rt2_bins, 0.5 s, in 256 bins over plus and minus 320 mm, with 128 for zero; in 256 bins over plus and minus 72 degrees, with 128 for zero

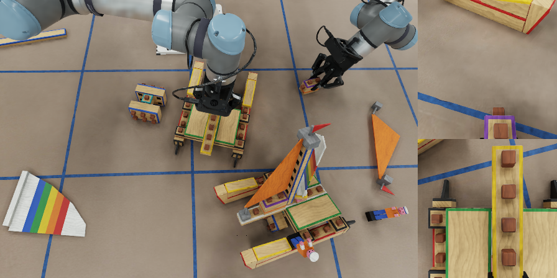R 442 66 112, 0 -1 -100, -25 -97 1, 32. L 299 430 33, 14 -48 -86, -96 -27 -1, 32. Camera 851 -9 816, -41 6 -91, 5 100 5

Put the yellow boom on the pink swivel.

0 128 128 127 129 128 127 255 128 128 128 128 128 128 254
